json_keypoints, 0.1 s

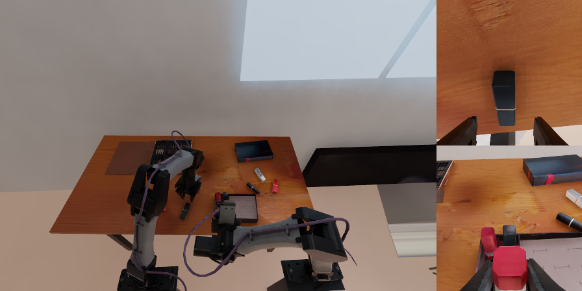R 200 10 156, 94 -8 -34, -9 -100 0, 20. L 295 175 65, -29 11 -95, -33 -94 -1, 38. Camera -116 54 884, 66 -3 -75, -5 -100 0
{"right": {"points": [87.6, 20.1, 196.8, 201.7, 30.2, 155.7, 198.1, -9.9, 155.6]}, "left": {"points": [330.5, 161.7, 179.0, 285.5, 147.7, 64.9, 304.8, 202.5, 65.3]}}

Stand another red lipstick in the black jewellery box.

{"right": {"points": [87.6, 20.2, 197.1, 200.8, 20.3, 156.0, 199.0, 0.3, 155.9]}, "left": {"points": [326.3, 164.5, 180.7, 276.1, 151.6, 68.5, 295.1, 206.9, 68.9]}}
